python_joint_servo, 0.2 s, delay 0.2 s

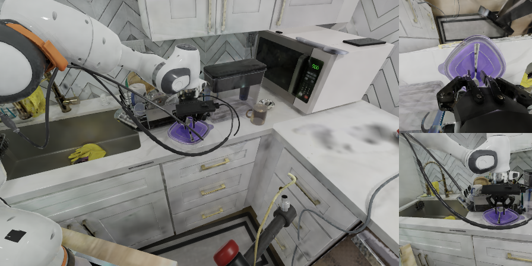R joints 3 15 -26 -111 14 128 -58, 587 -212 74, 9 5 -99, -45 89 0, 35. Camera -42 -430 588, 74 20 -64, 26 -97 -1
arm.servo_j([0.056, 0.253, -0.456, -1.931, 0.249, 2.229, -1.006])
arm.gripper.move(0.035)

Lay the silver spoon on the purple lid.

arm.servo_j([0.060, 0.199, -0.467, -1.878, 0.204, 2.127, -0.973])
arm.gripper.move(0.055)
